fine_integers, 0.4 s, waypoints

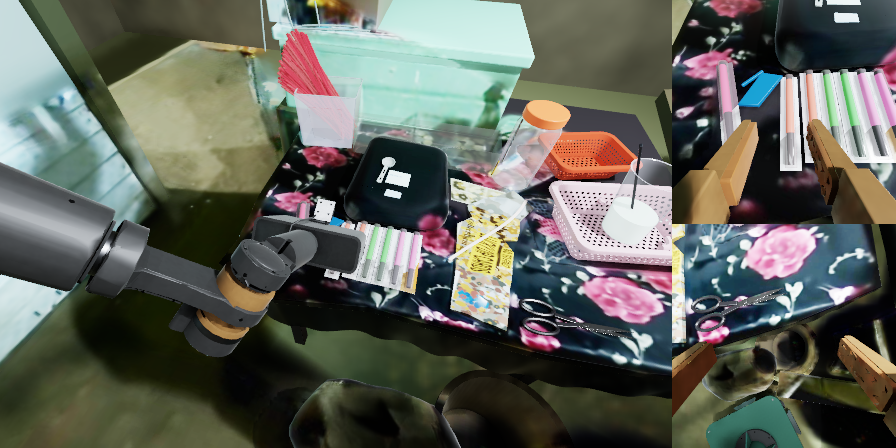R 453 -473 156, 45 -13 -88, -43 -90 -9, 72. L 685 6 112, 68 -19 -70, -27 -96 0, 27. Base. Head 0 52. Camera 341 -4 545, 64 0 -76, 0 -100 0
45266,-47303,15569,29437,-7072,7562,7200,68475,633,11163,27801,-3823,11588,2730,0,0,0,1,9003

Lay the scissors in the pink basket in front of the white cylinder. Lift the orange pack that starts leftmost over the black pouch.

49253,-44057,12593,26812,-13398,5993,5305,68230,-327,5247,27822,-4002,11475,1842,8,11,0,-1,8994
